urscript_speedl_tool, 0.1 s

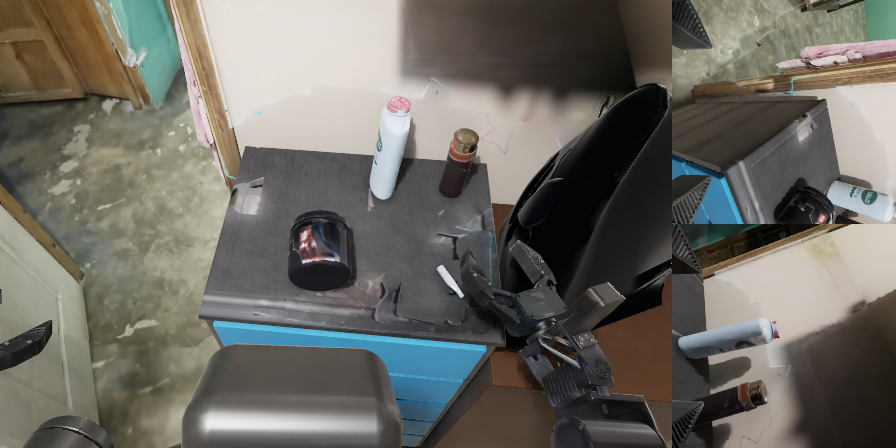R 250 674 431, -36 1 93, 89 30 34, 103. L -460 672 311, 39 57 72, 88 -1 -47, 103. Camera 867, 0 82 57, 100 0 0

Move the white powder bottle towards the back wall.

speedl(in_tool([-0.010, 0.002, 0.039, 0.00, 0.00, 0.00]), a=5) # right
rq_move(0) # right
speedl(in_tool([0.000, 0.000, 0.000, 0.00, 0.00, 0.00]), a=5) # left
rq_move(0) # left
